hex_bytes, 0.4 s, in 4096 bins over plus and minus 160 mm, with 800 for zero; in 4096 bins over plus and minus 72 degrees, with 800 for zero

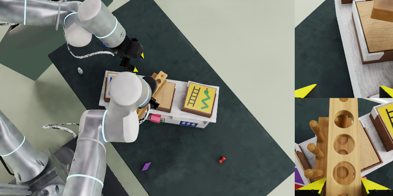R -2 1206 362, 20 94 28, 82 -1 -57, 34. L -44 1294 549, 44 88 -17, -36 0 -93, 63. Camera 1533, 0 96 29, 100 0 0

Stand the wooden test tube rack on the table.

81CD567FE7EF805824FFFB36BDC8E17BB63AB9C459
